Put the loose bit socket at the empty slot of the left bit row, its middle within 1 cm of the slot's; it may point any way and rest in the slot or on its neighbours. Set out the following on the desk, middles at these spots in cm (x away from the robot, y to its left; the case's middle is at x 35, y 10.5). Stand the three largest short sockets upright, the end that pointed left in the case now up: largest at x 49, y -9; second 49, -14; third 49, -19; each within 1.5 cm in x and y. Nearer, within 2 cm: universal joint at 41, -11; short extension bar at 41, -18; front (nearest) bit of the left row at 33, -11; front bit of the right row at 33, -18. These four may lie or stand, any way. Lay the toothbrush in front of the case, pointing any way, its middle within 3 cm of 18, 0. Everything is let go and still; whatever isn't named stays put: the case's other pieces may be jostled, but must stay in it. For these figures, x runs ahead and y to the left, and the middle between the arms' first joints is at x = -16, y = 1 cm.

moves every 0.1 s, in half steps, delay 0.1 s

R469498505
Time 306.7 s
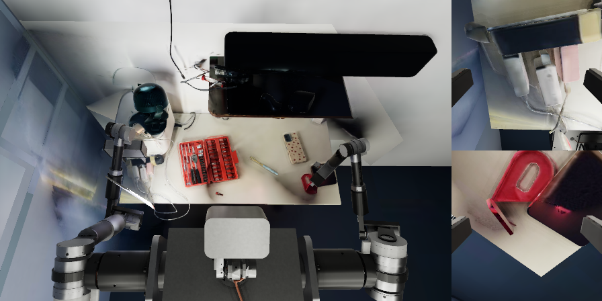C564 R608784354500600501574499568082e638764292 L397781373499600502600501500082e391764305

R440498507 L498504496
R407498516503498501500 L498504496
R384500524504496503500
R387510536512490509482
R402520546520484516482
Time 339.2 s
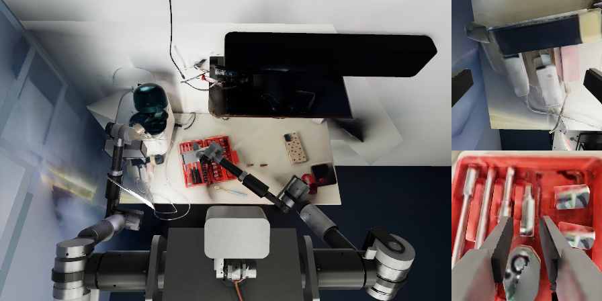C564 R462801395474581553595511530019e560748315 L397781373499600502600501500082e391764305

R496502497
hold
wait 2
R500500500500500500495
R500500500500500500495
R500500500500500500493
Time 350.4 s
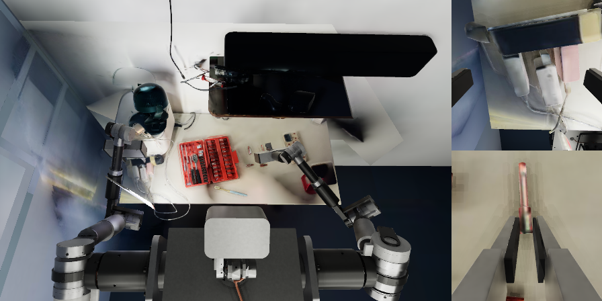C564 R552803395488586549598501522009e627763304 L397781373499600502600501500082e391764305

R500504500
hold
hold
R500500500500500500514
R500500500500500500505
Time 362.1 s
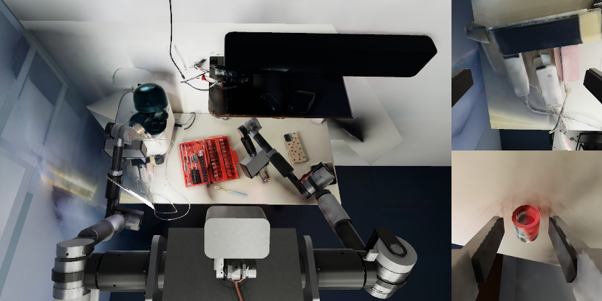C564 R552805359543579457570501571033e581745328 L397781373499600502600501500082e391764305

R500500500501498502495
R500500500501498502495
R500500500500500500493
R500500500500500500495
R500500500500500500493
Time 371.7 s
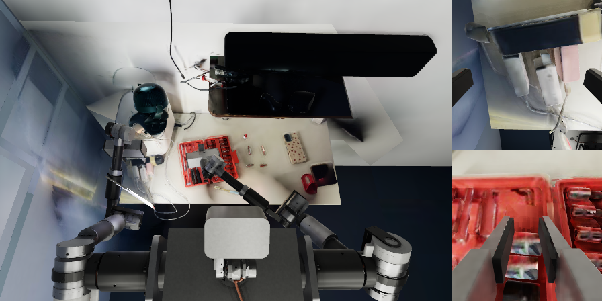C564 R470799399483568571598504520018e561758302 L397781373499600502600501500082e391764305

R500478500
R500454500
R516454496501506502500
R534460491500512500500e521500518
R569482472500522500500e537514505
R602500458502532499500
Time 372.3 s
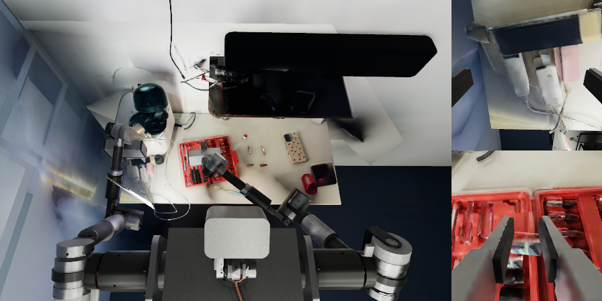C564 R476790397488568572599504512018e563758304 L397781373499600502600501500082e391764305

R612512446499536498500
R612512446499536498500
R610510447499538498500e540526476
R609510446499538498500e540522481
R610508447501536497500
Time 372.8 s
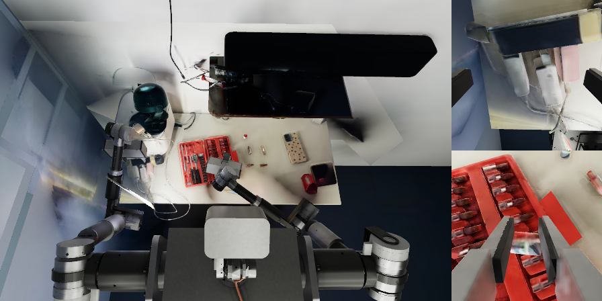C564 R507792383516569571597502476018e573766296 L397781373499600502600501500082e391764305

R613510448499538498500
R612510446500536500500
R612510446500536500500
R611512445499536498500
R610510447499536498500
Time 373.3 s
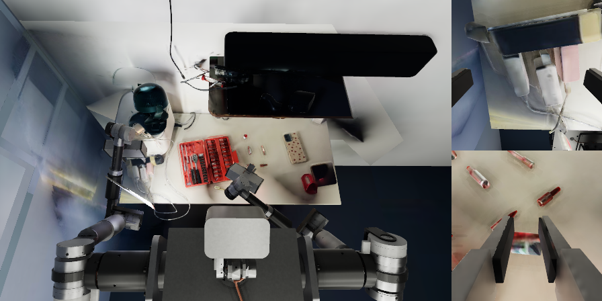C564 R538794369541568561582501443018e583772287 L397781373499600502600501500082e391764305

R579524462499526498500e535512481
R548538476500516500500e530508484
R524532489500506500500
R505524497
R500512500
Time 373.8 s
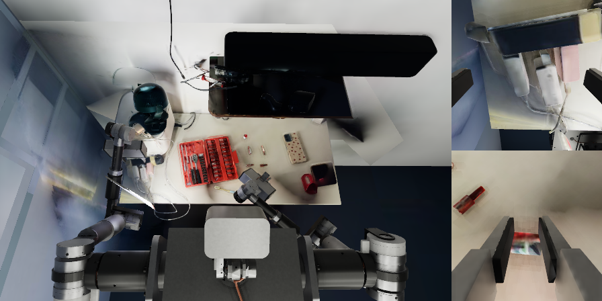C564 R554800361551568552571501430018e590775282 L397781373499600502600501500082e391764305

hold
hold
hold
R500500500500500500514
R500500500500500500515
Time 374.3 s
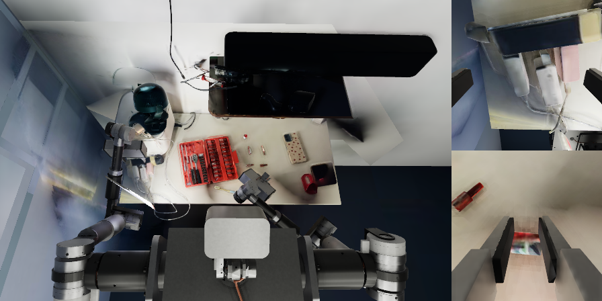C564 R554801361551568552571501430023e590775282 L397781373499600502600501500082e391764305

hold
hold
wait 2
R500486500490494499500
R499470498481486499500
R497478504471476502500
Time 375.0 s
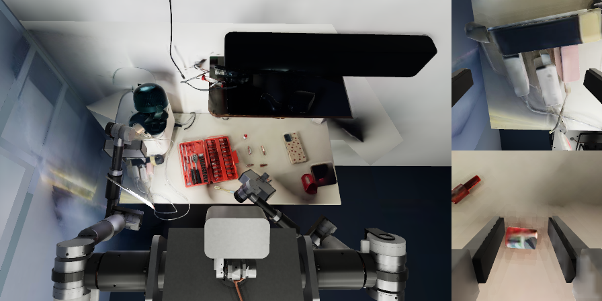C564 R553800360550571550574496433032e590775283 L397781373499600502600501500082e391764305

R496494502460468501500
R498498501457466500500
R499496503457466500500
R499498503457468500500
R500498504457468500500
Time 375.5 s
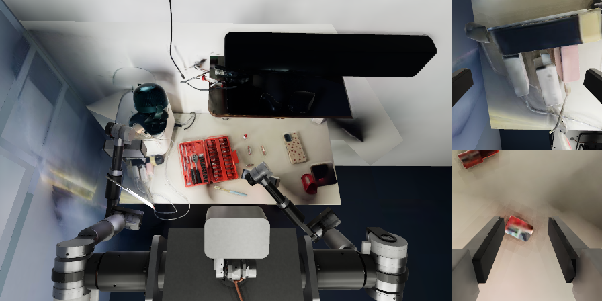C564 R552798360536588532591475466032e592772293 L397781373499600502600501500082e391764305

R499498503456466499500
R499498503456466499500
R499498503457468500500
R499498503457468500500
R499498503456466499500
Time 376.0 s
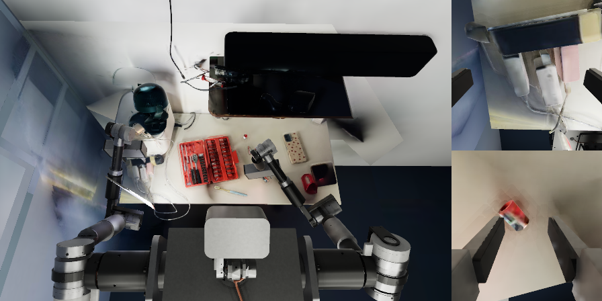C564 R553799359531595502595469510032e590765306 L397781373499600502600501500082e391764305

R497498504457466500500
R496498502455466501500
R498498501454466500500
R498498501456466499500
R498498501456466499500
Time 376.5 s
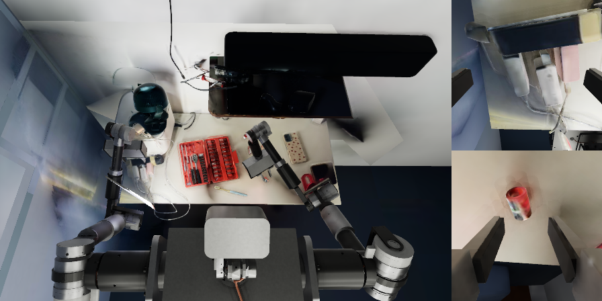C564 R552799359535589472584484552032e586755319 L397781373499600502600501500082e391764305

R498504501463472499500
R496508502468476499500
R498504501481486499500
hold
hold
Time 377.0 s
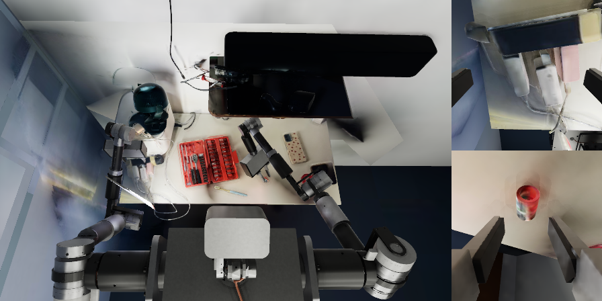C564 R552800359543579457570501571032e579746326 L397781373499600502600501500082e391764305

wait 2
R500512500501510502500
R502526499501520502500
R503524501500512500500
R502518499
R500510500
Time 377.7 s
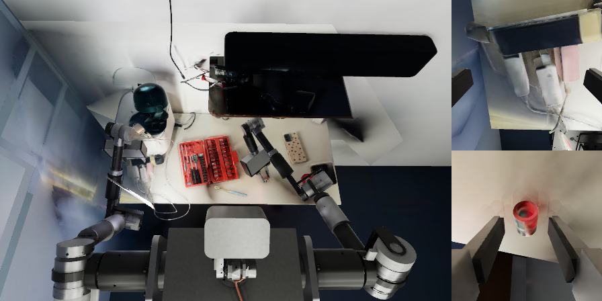C564 R552804359539580454576500565032e579746326 L397781373499600502600501500082e391764305

hold
R500500500500500500495
R499500498500500500495
R500500500500500500493
R500500500500500500493
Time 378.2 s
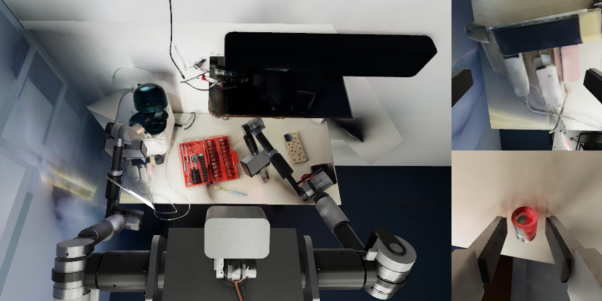C564 R552805359539580453576501565026e579746326 L397781373499600502600501500082e391764305

R500500500500500500493
R500500500500500500493
R500500500500500500493
R500500500500500500493
R500500500500500500495
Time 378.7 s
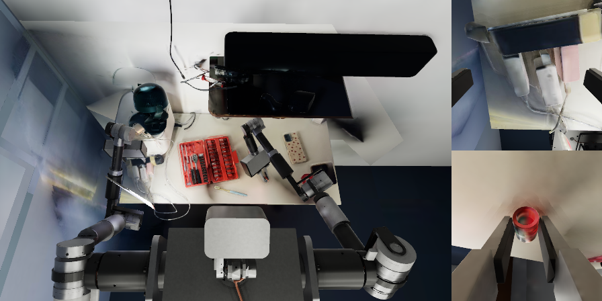C564 R552805359539580453576501565017e579746326 L397781373499600502600501500082e391764305

R500500500500500500495
R500500500500500500507
hold
hold
hold
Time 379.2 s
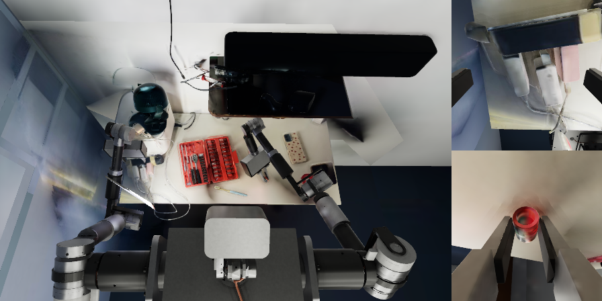C564 R552805359539580453576500565017e579747325 L397781373499600502600501500082e391764305

R500482500
R500466500
R496476509524494510500
R492488515546488518500
R495494516551488523500
R496494518551490523500
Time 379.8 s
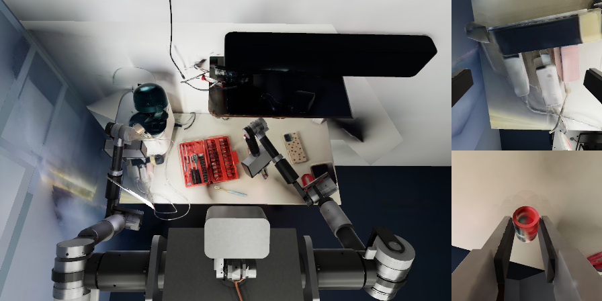C564 R550799362533591475572493569017e587753321 L397781373499600502600501500082e391764305

R495494532549494523500
R492494548548496526500
R494498565546500530500
R492500577543502534500
R493498579543502534500
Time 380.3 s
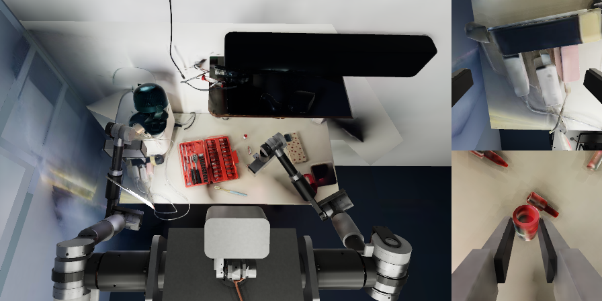C564 R547797376507597523574480564017e603764309 L397781373499600502600501500082e391764305

R493498579543502534500
R494500578543504534500
R494500578543504534500
R493502576541502534500
R493504576541502534500
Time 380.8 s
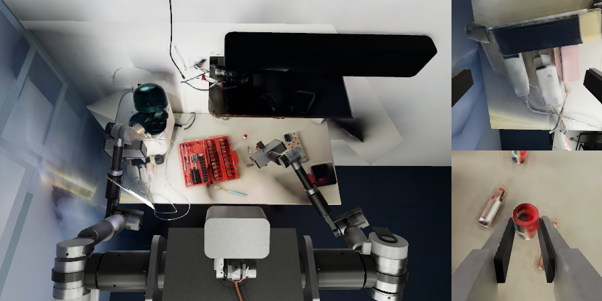C564 R542795400477575562582481554017e616770294 L397781373499600502600501500082e391764305

R494506578539504534500e511516449
R493506579538504532500e497512465
R495532550500504521500
R499556519462502509500
R499530514472500504500
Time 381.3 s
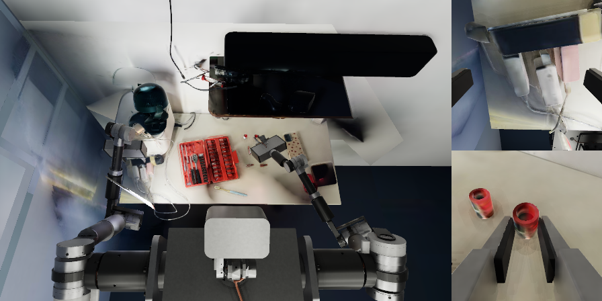C564 R541801417463555575588495547017e620772287 L397781373499600502600501500082e391764305

R499516507488500499500
R501508502
hold
hold
hold
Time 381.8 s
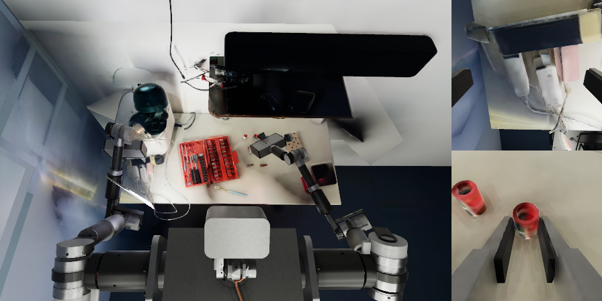C564 R541804419463561570588500547017e618770293 L397781373499600502600501500082e391764305

R500500500501500502516
R500500500500500500516
hold
hold
hold
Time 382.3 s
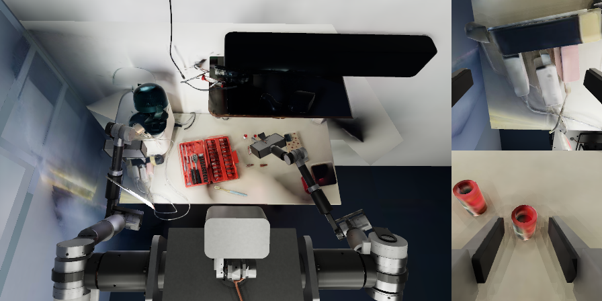C564 R541804419463561570588500547032e619770293 L397781373499600502600501500082e391764305

hold
R498488501
R498476501
R509466484
R520460466
R499462460498504501500
R473468458497506499500
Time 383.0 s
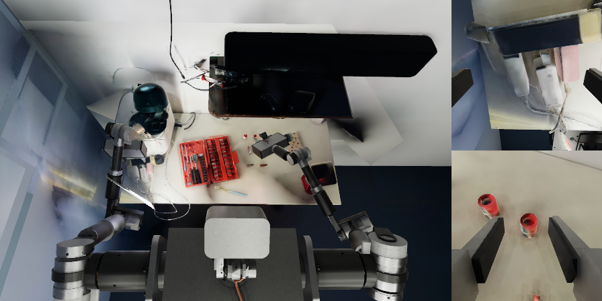C564 R543795414463561570588500547032e619771292 L397781373499600502600501500082e391764305

R425482466496508500500
R391498475491512500500
R375498474491510500500
R374496477493510499500
R376498476491512500500
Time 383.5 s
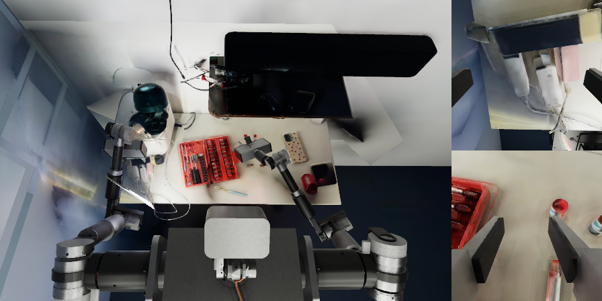C564 R520794406471567569593501537032e598772291 L397781373499600502600501500082e391764305

R373496475491512500500
R374496477491512500495
R376496476491512500495
R380498476493510499500
R382498475493510499500e418446538
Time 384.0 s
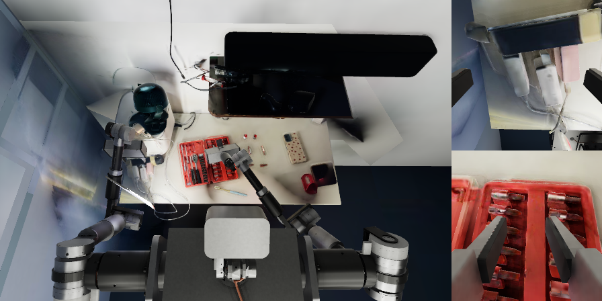C564 R488794400481573566597504525028e568765294 L397781373499600502600501500082e391764305

R417506477495506498500e455460538
R449510486499500498500
R477510492
R496504497
hold
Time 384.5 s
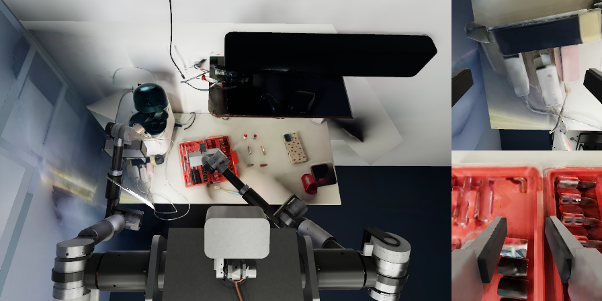C564 R473797396484575564598503521028e557758299 L397781373499600502600501500082e391764305

hold
R495506496
R489514492500504500500
R493510495
Re508498514
Re510498515
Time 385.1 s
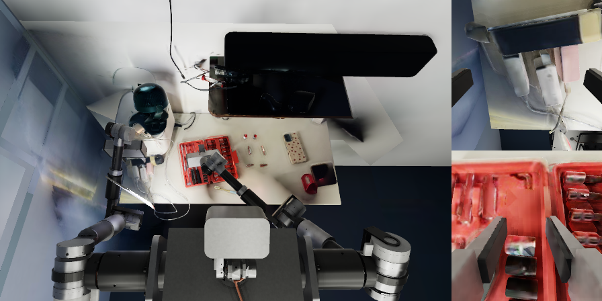C564 R471798395484575564598504519028e556757298 L397781373499600502600501500082e391764305

R502498504
hold
hold
hold
hold
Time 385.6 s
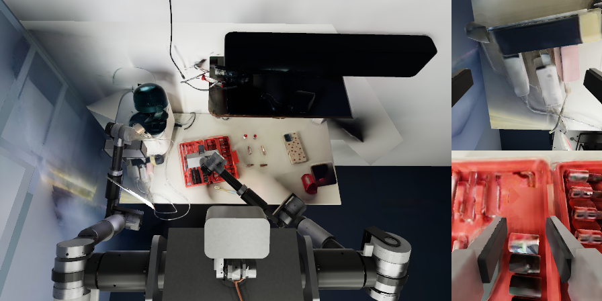C564 R471798395484575564598504519028e557757300 L397781373499600502600501500082e391764305

R500506500
R500512500
R502508499
Re511498512
Re509498513
hold
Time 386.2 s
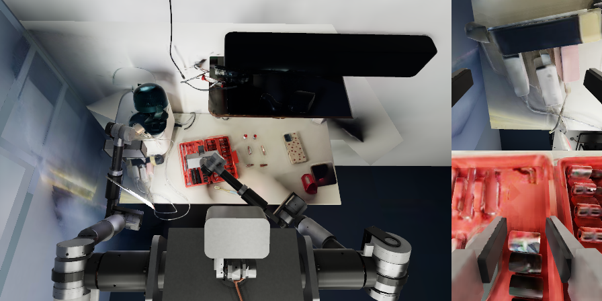C564 R470799394484575564598504519028e558757301 L397781373499600502600501500082e391764305

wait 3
R499502498
hold
Re509498513
Re509498513
hold
hold
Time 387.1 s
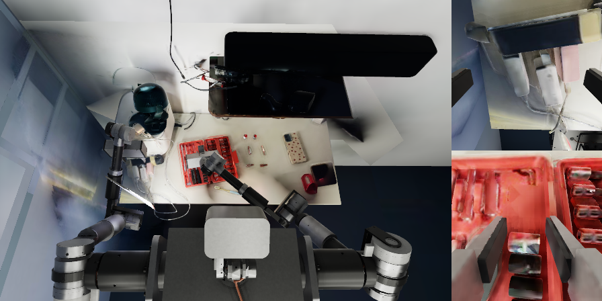C564 R471799395484575564598504519028e559757303 L397781373499600502600501500082e391764305

hold
hold
R500500500500500500495
R500500500500500500495
R500500500500500500493
R500500500500500500495
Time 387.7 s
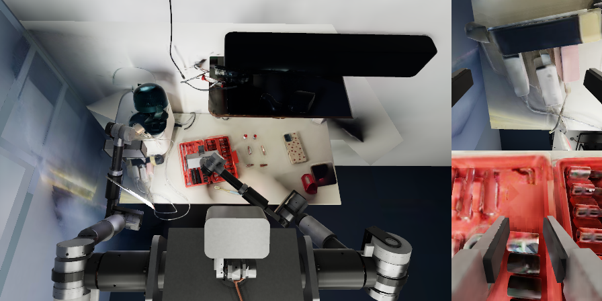C564 R471799395484575564598504519022e559757303 L397781373499600502600501500082e391764305

R500500500500500500493
R500500500500500500495
R500500500500500500493
R500500500500500500495
R500500500500500500495
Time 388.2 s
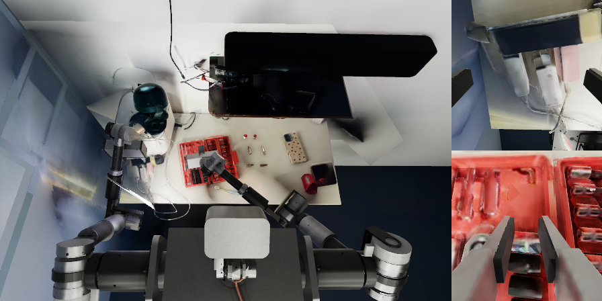C564 R471799394484575564598504519017e559757303 L397781373499600502600501500082e391764305

R500500500500500500507
hold
hold
hold
R492498507500488500500
R487498514500476500500
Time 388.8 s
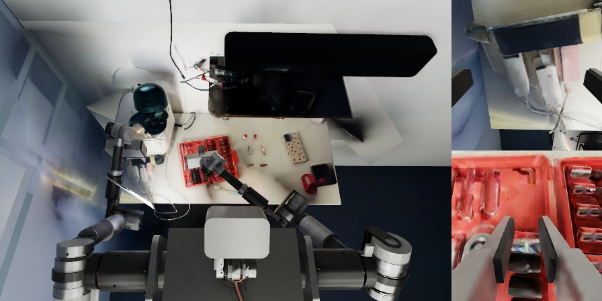C564 R470799395483575564598504521017e560757303 L397781373499600502600501500082e391764305

R490498519500474500500
R490498519500476500500e534490541
R490498519500476500500e533486544
R491496521502474499500
R495498512500488500500
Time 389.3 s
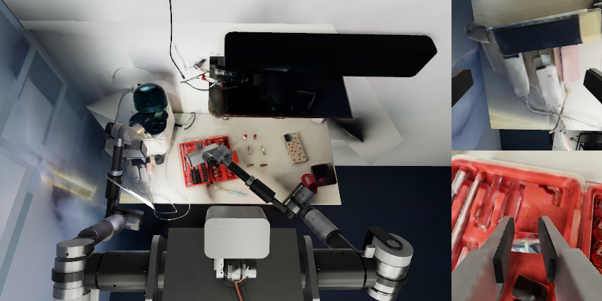C564 R466799398467575557589505545017e566755310 L397781373499600502600501500082e391764305

R502500504
hold
hold
R501498502500500500514
R501498502500500500513
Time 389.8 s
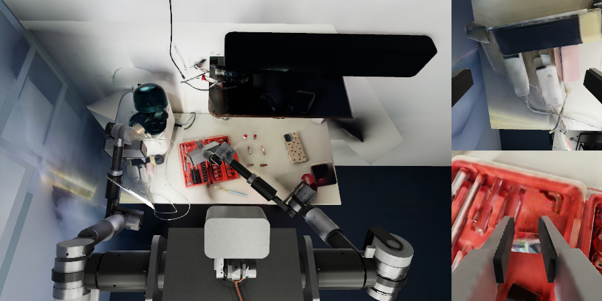C564 R466799400466575556588504548022e568755312 L397781373499600502600501500082e391764305

hold
hold
hold
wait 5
R503502494502510495500
R508502489504522491500
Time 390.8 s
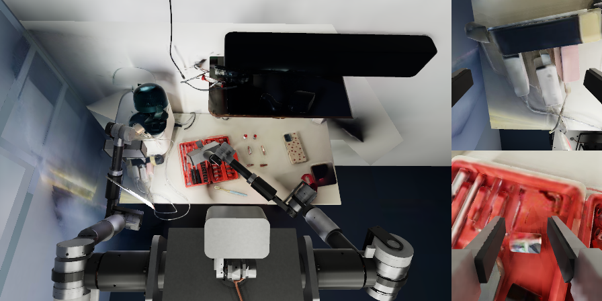C564 R466799400466575556588504548031e568755312 L397781373499600502600501500082e391764305

R499498489503512496500
R494498494
hold
hold
R503512501
R504522500
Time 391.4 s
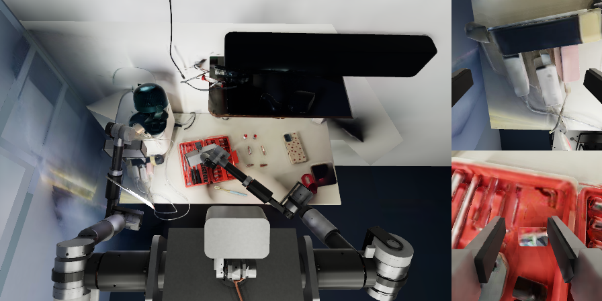C564 R466799398473575561592501539031e564754310 L397781373499600502600501500082e391764305

R504516498
R502504499
R502504499
R502504499
R502504499
R502504499
hold
R502504499
R503496496
R503490494
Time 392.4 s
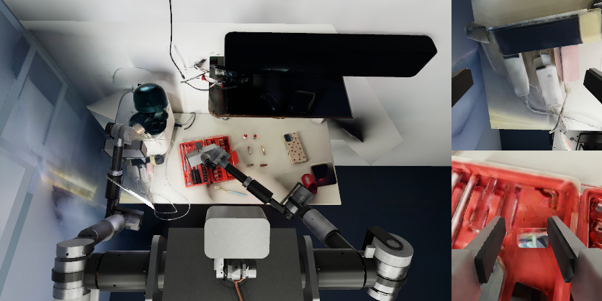C564 R466799399473574561592500540031e564754310 L397781373499600502600501500082e391764305

R502496495
hold
R509494513488500495500
R518488524477500492500
R510488518488500495500e495466537
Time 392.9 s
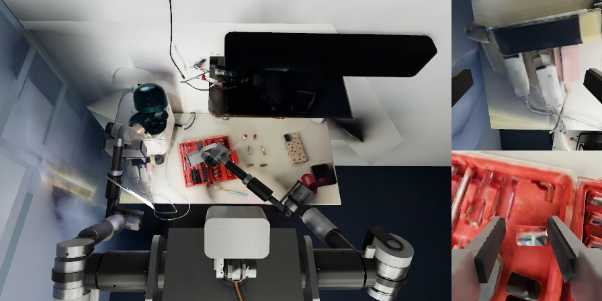C564 R469800399476580555592500540031e564753312 L397781373499600502600501500082e391764305

R505494509e506488519
R502498504
R500500500
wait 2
R505500502500522500500
R510500506500546500500
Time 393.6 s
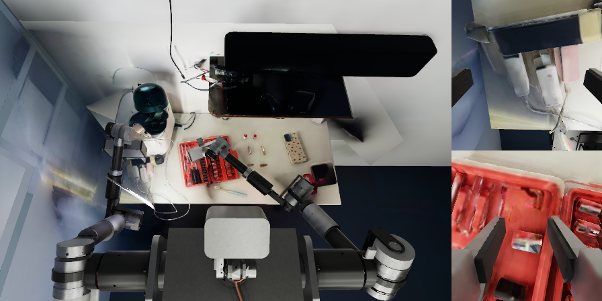C564 R470798401479582554593500536031e563749316 L397781373499600502600501500082e391764305

R497498499500526500500
R494498497
hold
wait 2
R497508495
R493512492
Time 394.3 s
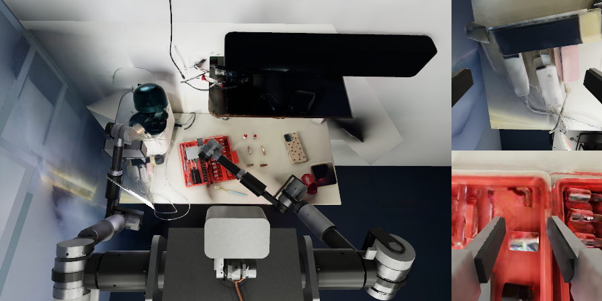C564 R470799401488582556598500521031e557746315 L397781373499600502600501500082e391764305

R495506496
hold
hold
hold
R498500501500500500495
R500502500500500500495
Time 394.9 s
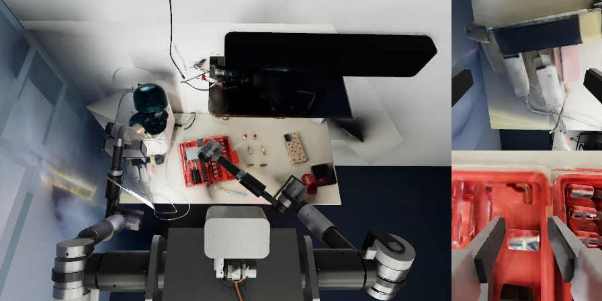C564 R470800401488582556598500521029e557747314 L397781373499600502600501500082e391764305

R500500500500500500493
R500500500500500500495
R500500500500500500493
R500500500500500500495
R500500500500500500495
